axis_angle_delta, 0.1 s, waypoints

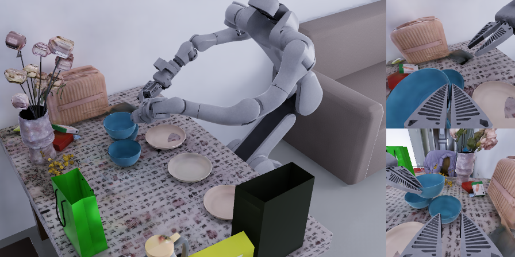R 388 -396 167, 86 9 -50, 11 -99 0, 43. L 502 -269 163, -4 -80 -60, -97 18 -18, 6. Camera 1250 1304 1288, -46 -68 -56, -83 56 0

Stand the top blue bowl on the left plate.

right position: 0.0 0.0 0.0; rotation: -0.07 0.27 0.96 0.5; gripper: 4.4
left position: 0.0 0.1 1.9; rotation: 0.53 -0.21 0.82 0.5; gripper: 0.0
